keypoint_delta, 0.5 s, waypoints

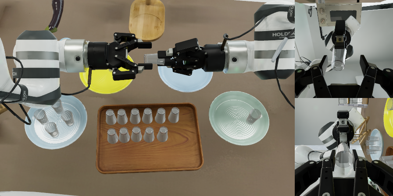R 54 652 484, -100 1 -3, 1 100 0, 33. L 22 651 493, 100 -1 2, -2 -2 100, 68. Camera 850, 2 87 49, 100 -2 0

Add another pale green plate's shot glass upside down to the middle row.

R497506504501529503500463503 L499504497499504505499500496
